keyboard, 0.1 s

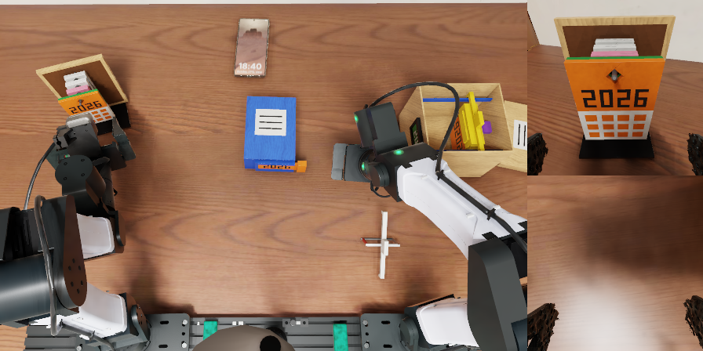R 199 818 319, 1 92 39, 100 2 -7, 93. L -329 757 362, -28 24 93, 96 2 28, 92. Camera 883, 0 94 34, 100 0 0

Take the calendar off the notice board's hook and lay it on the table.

R> x1 L> a2 r1 w2
